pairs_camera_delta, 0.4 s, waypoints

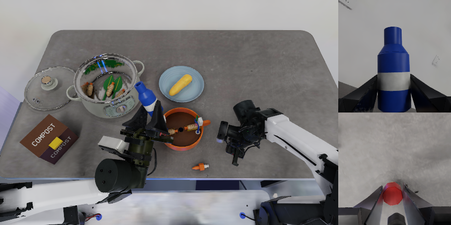R 221 132 732, -16 47 87, 35 -79 50, 22. L -43 -18 493, 22 -96 19, 78 5 -63, 38. Camera 739, 0 -47 -88

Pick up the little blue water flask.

R: rotation rx=-0.2 ry=-0.2 rz=+0.4 grip=+19 | L: position x=+0 y=+0 z=+0 rotation rx=+0.3 ry=+0.7 rz=-0.3 grip=-38
